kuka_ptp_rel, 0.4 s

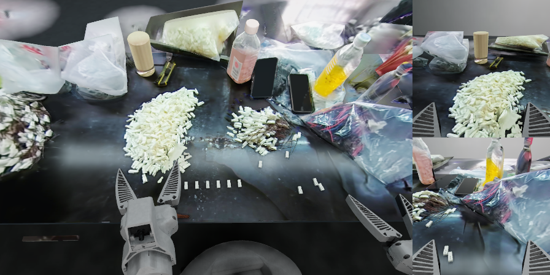R joints -89 2 4 -130 -1 -63 -3, 377 -293 108, 88 -12 -47, -13 -99 1, 119. L joints 68 0 -1 -103 1 53 1, 517 254 144, 91 4 -40, 4 -100 -2, 119. Base. Camera 333 173 639, 45 -12 -88, -15 -99 5

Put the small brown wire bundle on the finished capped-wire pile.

R: PTP_REL {A1 -4.83, A2 1.14, A3 0.74, A4 -5.31, A5 -0.31, A6 -0.40, A7 -0.90}
SET_base({forward 19.8, left 0.3, turn_left 1.95})
